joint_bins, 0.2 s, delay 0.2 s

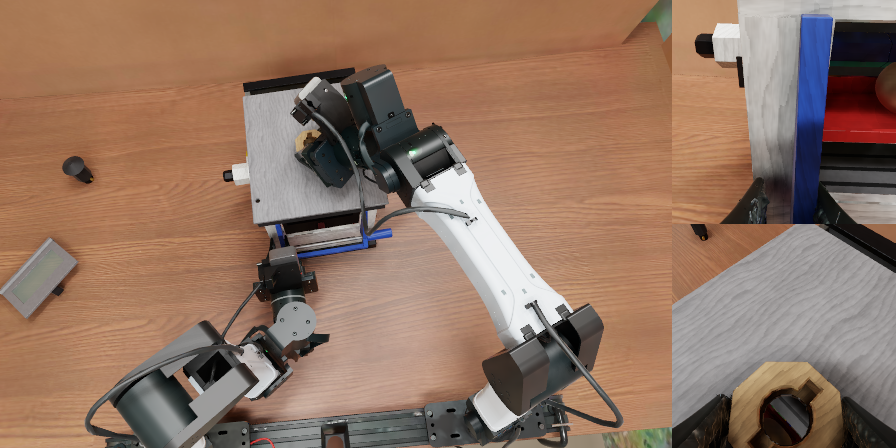R joints 23 102 101 -46 -20 -15, 418 -2 287, 46 56 -69, 74 -67 -5, 46. L joints -52 105 21 74 -56 -10, 319 73 127, 99 9 -12, 9 -100 2, 22. Camera 54 -9 947, 34 -2 -94, -9 -100 -1

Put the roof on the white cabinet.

128 128 128 128 128 128 0 128 128 128 128 128 128 60
